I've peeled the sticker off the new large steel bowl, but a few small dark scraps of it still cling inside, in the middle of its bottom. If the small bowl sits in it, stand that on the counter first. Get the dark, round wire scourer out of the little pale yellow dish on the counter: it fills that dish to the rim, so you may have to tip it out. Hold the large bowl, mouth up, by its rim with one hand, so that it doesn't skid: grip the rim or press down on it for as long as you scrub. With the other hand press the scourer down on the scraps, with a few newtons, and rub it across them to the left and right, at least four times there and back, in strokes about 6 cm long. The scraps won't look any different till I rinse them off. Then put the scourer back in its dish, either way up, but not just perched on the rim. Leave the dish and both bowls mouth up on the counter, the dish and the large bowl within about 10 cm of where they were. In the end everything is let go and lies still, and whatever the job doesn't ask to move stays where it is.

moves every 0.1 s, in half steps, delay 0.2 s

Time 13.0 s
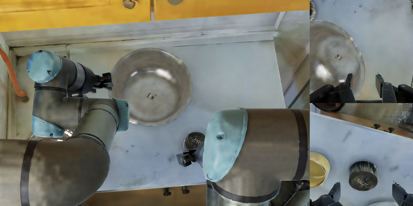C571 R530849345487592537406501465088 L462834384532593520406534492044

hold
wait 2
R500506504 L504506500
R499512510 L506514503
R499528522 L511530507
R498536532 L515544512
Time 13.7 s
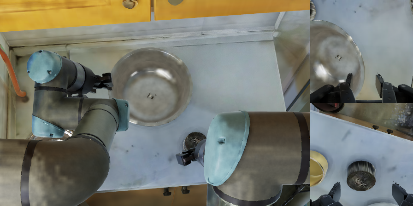C571 R530849345486593535407500463088 L463835384532593520406534492044

R498542532 L518548514
R499538526 L517544512
R498536514 L513534510
R499532506 L511528507
R500524500 L507516505
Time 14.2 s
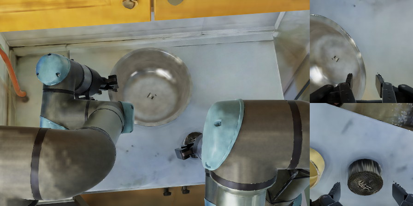C571 R529857351486593535407500463088 L466844387532593520406534492044

R502516500 L506510503
R502508502500500500489 L502504502500502500483
R502506502500500500489 L502502502500502500483
R500502502500500500460 L502500500500500500460
R500500502500500500460 L500500498500500500473
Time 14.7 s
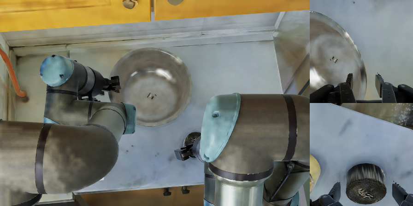C571 R529861351486593535407500463083 L467847387532593520406534492035

R500498502500500500460 L500498498500500500475
R502498502500500500460 L500498500500500500489
R500498502502500500460 L500498500498500500489
R500498502502500500460 L500498500500500500489
R500500500500500500460
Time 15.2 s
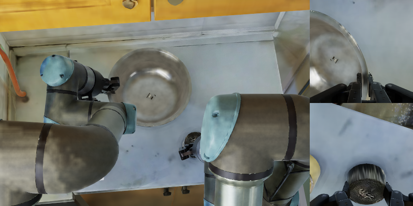C571 R529862351486593534407500463057 L467847387532593520406534492012

R500502496
hold
hold
hold
hold
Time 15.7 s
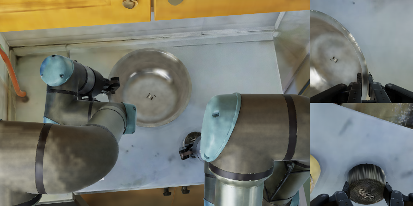C571 R529862351486593534407500463057 L467847387532593520406534492012

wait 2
R500486500
R500470500500498500490
R496442503500482500490
R493424507500466500490
R488414513502444500490
R484416514502430500490
R477424523500422500490
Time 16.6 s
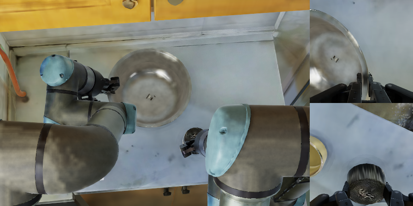C571 R528851352481593532413500450057 L467847387532593520406534492012

R472426533500424500490
R455446553500430500490
R442462565502436500490
R421484587502442500490
R412496594500444500490
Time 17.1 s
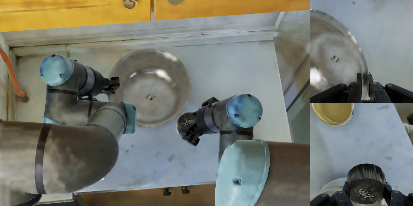C571 R521835359466593517455500411057 L467847387532593520406534492012

R407504602500448500490
R407504600500448500490
R421522583500456500490
R433536568498462500490
R461566542498478500490
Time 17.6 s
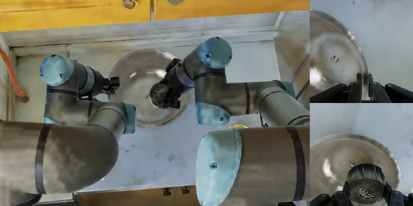C571 R501834381462593502497500400057 L467847387532593520406534492012

R475582527500486500490
R491600507
R496600503
R500584500
R500566502
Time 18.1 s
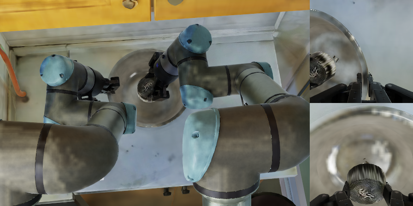C571 R494850389463593496512500401057 L467847387532593520406534492012

R500538502
R500526500
R500512500
R500510500
R500506500
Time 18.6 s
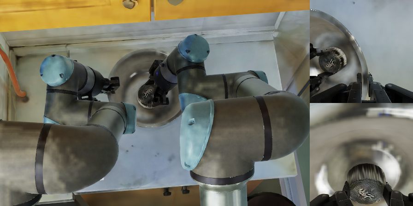C571 R494861389463593496512500401057 L467847387532593520406534492012

R500504500
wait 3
R500504500
R500506500
R500506500
R500504498
R500504496
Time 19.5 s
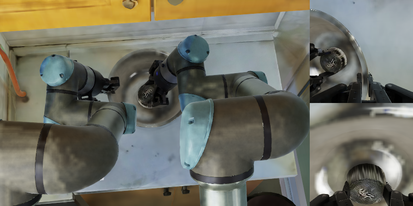C571 R494862390463593496512500401057 L467847387532593520406534492012

R500504496
R500504496
R500506496
R500506496
R500504496
R502504496
R502504496
R502504496
R500504496
R500504496
R532504500
R566502504
R528502499
R463502491
R413502485
R413502485
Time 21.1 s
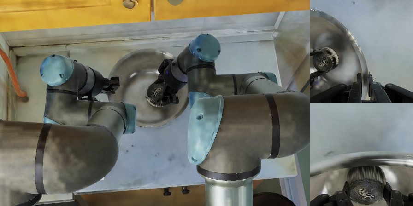C571 R499862390463593496512501401057 L467847387532593520406534492012

R478502495
R542502503
R590502509
R588502507
R524502499
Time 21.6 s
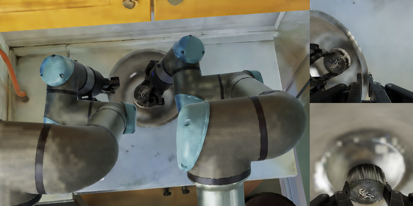C571 R493862390462593496512501401057 L467847387532593520406534492012

R461502491
R415502486
R413502487
R478502495
R540502503
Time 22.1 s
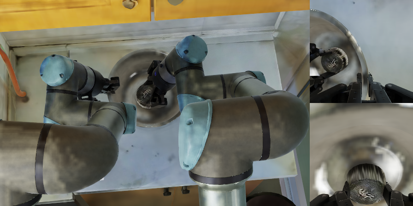C571 R491862389463593496512500401057 L467847387532593520406534492012

R590502509
R588502507
R526502499
R461502491
R415502488
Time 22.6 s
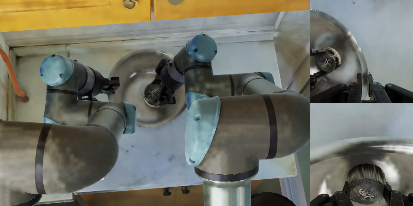C571 R500862390463593496512501401057 L467847387532593520406534492012

R413502487
R478502495
R540502503
R588502509
R590502507
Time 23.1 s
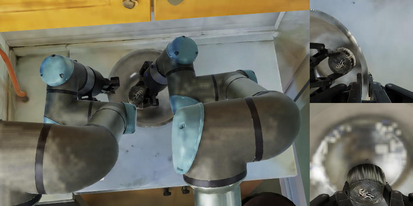C571 R489862389463593496512500401057 L467847387532593520406534492012

R526502499
R463502491
R413502487
R413502487
R476502495
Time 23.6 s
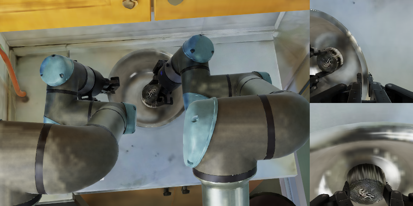C571 R497862390463593496512500401057 L467847387532593520406534492012

R540502503
R590502509
R590502507
R526502499
R461502491
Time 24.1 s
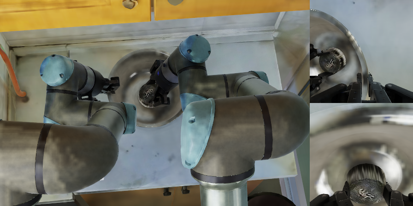C571 R497862390462593496512501401057 L467847387532593520406534492012

R413502487
R413502487
R478502495
R542502503
R588502509
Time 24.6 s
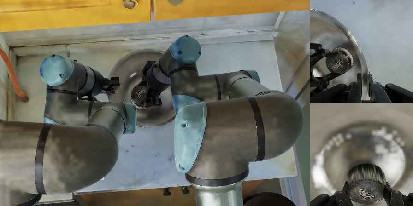C571 R488862389463593496512500401057 L467847387532593520406534492012

R588502507
R556502503
R526502499
R502502496
hold
